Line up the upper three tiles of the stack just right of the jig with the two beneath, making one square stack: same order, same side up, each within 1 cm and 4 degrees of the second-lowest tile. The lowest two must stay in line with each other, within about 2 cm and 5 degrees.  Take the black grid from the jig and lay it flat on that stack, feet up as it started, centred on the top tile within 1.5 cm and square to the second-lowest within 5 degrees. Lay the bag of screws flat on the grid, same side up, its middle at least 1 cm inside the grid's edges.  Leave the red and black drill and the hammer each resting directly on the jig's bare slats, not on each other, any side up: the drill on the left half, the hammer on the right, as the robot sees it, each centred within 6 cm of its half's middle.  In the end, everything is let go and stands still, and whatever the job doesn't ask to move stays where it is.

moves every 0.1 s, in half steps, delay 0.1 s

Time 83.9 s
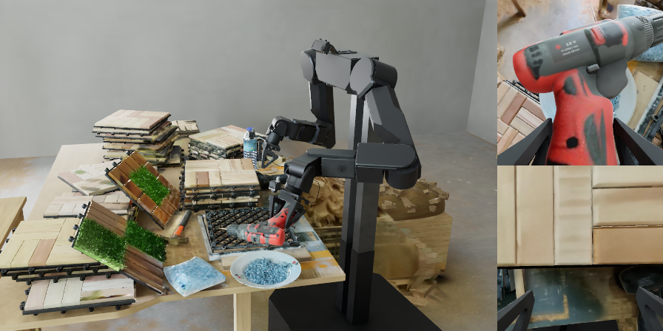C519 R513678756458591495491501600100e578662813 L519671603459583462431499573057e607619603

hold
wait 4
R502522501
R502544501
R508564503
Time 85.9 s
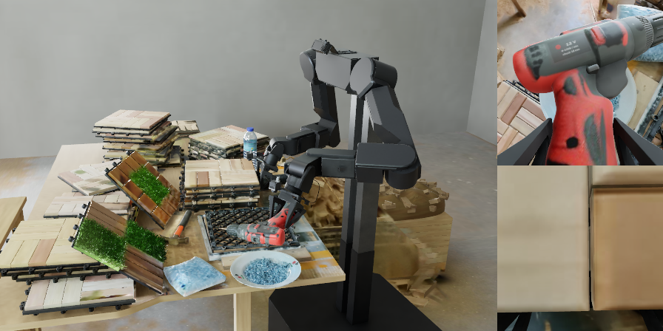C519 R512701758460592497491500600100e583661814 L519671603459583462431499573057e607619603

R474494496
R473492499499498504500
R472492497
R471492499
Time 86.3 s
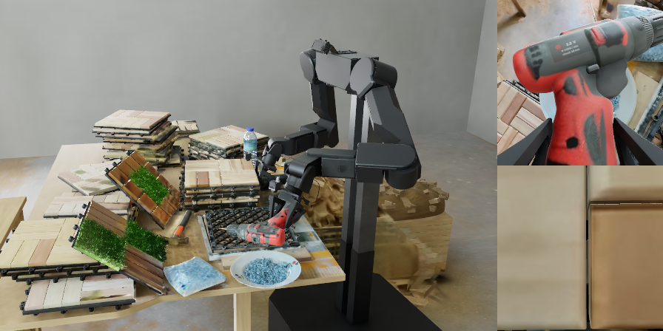C519 R511701759461592496490500600100e582661815 L519671603459583462431499573057e607619603

R468492500
R466492501
R463492502500502506500
R461492504500502506500
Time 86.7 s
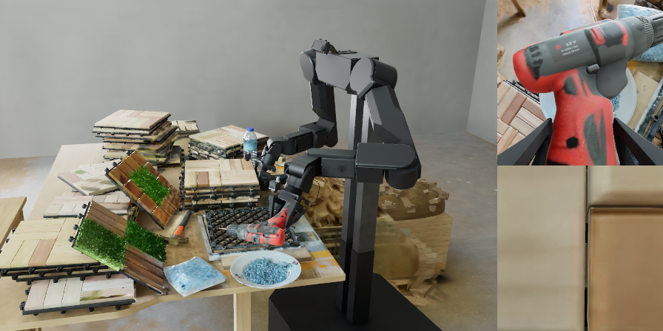C519 R510702759462592495489501599100e581660815 L519671603459583462431499573057e607619603

R458492505500502506500
R460490506500502506500
R465490505500502506500
R467490504500502506500
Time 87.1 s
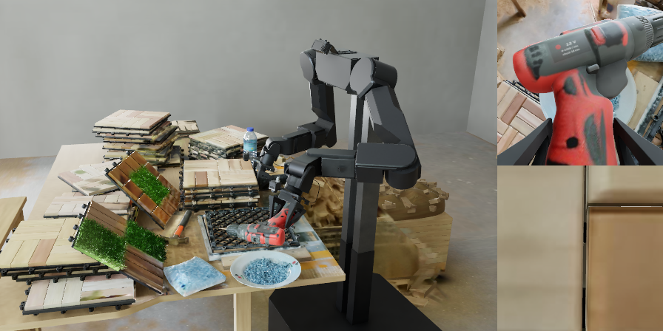C519 R509702759462592495489501599100e580660816 L519671603459583462431499573057e607619603

R467490504502502507500
R467490504502502507500
R468490502500502506500
R470490502500502506500
R468490502502502507500
R468490502502502507500
R468490502500502506500
R470490502499502508500
R470490502501502509500
R472490503500502506500
R472490503500502506500
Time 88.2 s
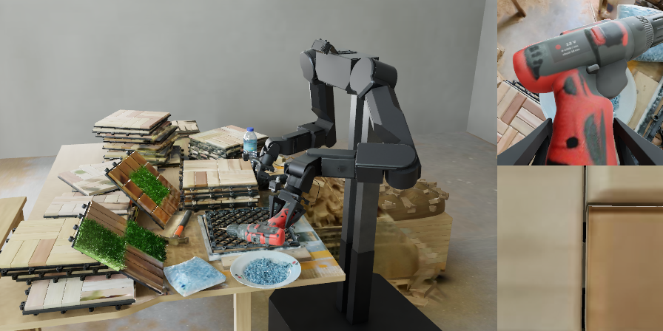C519 R509702759462592495489501599100e580660816 L519671603459583462431499573057e607619603

R472490503500502506500
R472490503500502506500
R491484503500502506500
R511478504500502506500
R524452504500502506500
R532430498
R522402484494496504500
R512382477494492504500
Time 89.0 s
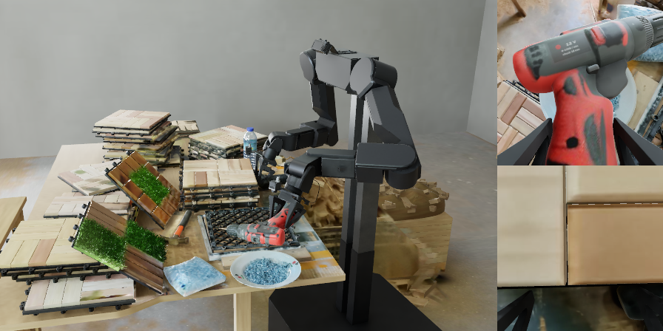C519 R512694761460592498491498600100e581660817 L519671603459583462431499573057e607619603

R480402458493486508474
R452430435489480513474
R447450432492478510487e438520458
R456472430492478504500e446516459
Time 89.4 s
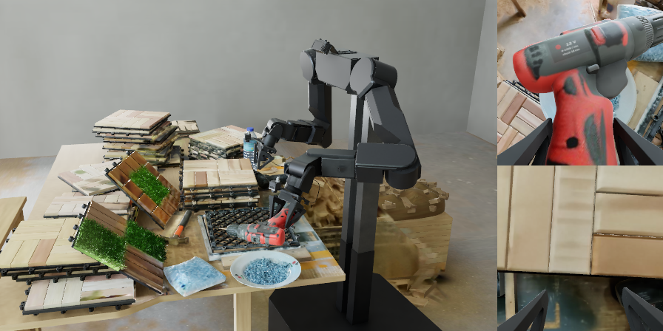C519 R508680755458591494481498598073e573661815 L519671603459583462431499573057e607619603

R453484427491480503500
R448494430494480504500
R468496451497486503500
R472498451497486501500
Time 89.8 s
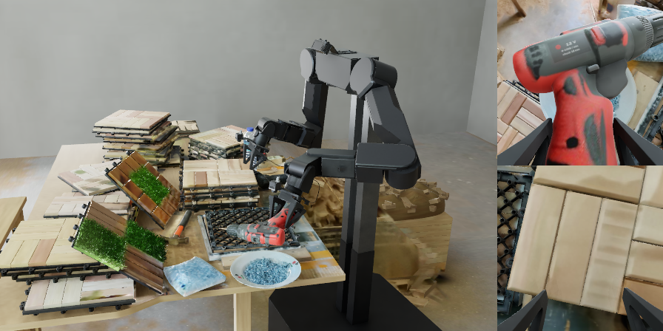C519 R498677745457589486468500595074e562663809 L519671603459583462431499573057e607619603

R467498436495480503500
R451492427494476504500
R469492447497486503500
R470496450497486503500
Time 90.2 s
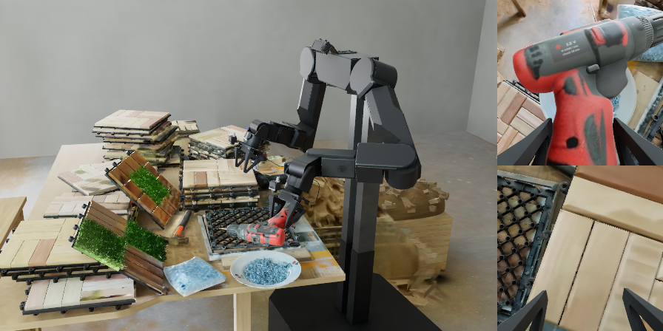C519 R491677736458588479457501590074e553662806 L519671603459583462431499573057e607619603

R467498436497480503500
R451492427497478503500
R468490445495486503500
R473496449497486503500e448486480
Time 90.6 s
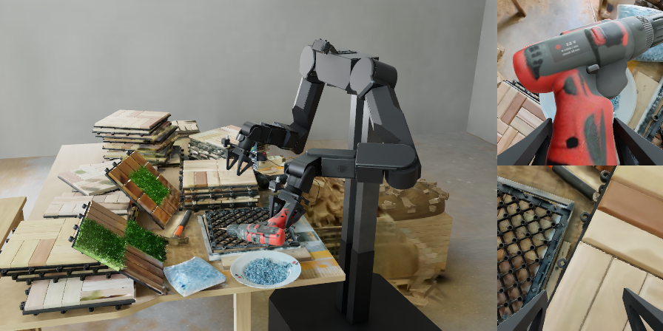C519 R483676727458587473447501585074e544661802 L519671603459583462431499573057e607619603

R470498437497478501500e437480479
R449492432500476506500
R460492461499488504500
R475502456500484500500
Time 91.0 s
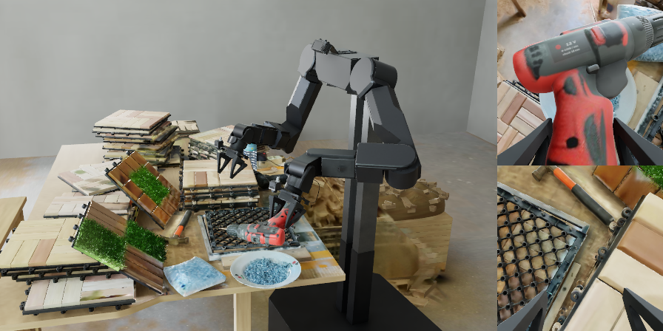C519 R476675717460585467437501578074e534658798 L519671603459583462431499573057e607619603

R475502437499474502500
R458492429501476504500
R482494427504472501500e435468461
R513506424508464496500e443470464
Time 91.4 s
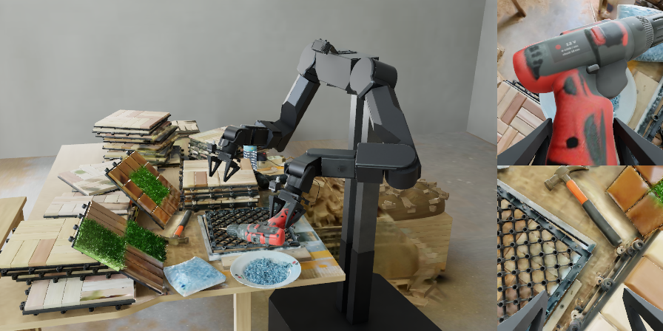C519 R470676708465585461426500568074e525654794 L519671603459583462431499573057e607619603

R535514434514460496500
R538512443514464496500
R551508437512462496500
R551506437512462496500
